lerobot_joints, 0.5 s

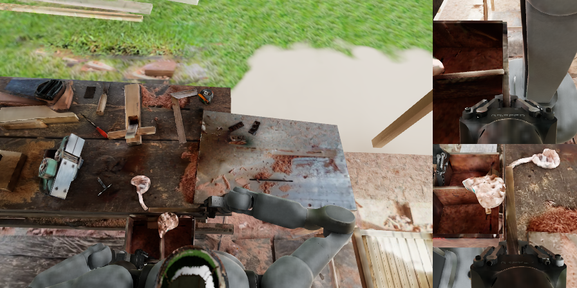R joints -11 46 -62 116 33 -41 -23, 301 35 44, 3 56 -83, 100 3 5, 22. L joints -36 22 139 -118 0 -7 30, 76 222 -44, 2 -62 -79, -100 -3 -1, 11. Camera 36 -33 1321, 43 0 -90, 5 -100 2
{"right_j1.pos": -10.6, "right_j2.pos": 46.0, "right_j3.pos": -62.0, "right_j4.pos": 115.8, "right_j5.pos": 33.1, "right_j6.pos": -41.4, "right_j7.pos": -23.3, "right_grip.pos": 21, "left_j1.pos": -35.9, "left_j2.pos": 22.1, "left_j3.pos": 139.1, "left_j4.pos": -118.0, "left_j5.pos": 0.0, "left_j6.pos": -7.5, "left_j7.pos": 30.2, "left_grip.pos": 11}

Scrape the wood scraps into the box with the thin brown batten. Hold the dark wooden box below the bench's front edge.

{"right_j1.pos": 2.7, "right_j2.pos": 45.5, "right_j3.pos": -73.7, "right_j4.pos": 123.1, "right_j5.pos": 47.3, "right_j6.pos": -41.5, "right_j7.pos": -12.6, "right_grip.pos": 0, "left_j1.pos": -35.9, "left_j2.pos": 22.1, "left_j3.pos": 139.1, "left_j4.pos": -118.0, "left_j5.pos": 0.0, "left_j6.pos": -7.5, "left_j7.pos": 30.2, "left_grip.pos": 0}
